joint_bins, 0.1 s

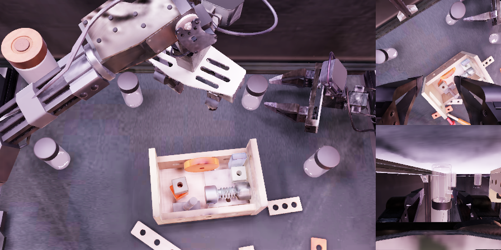R joints -72 26 42 -63 -65 20, 342 -178 58, 26 93 -25, -96 27 0, 52. L joints 28 37 -54 1 99 -33, 250 -6 233, 8 -13 -99, -51 -86 7, 52. Camera -6 5 752, 36 0 -93, 0 -100 0

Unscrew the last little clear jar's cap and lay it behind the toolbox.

137 110 141 150 142 127 253 128 130 125 128 130 123 255
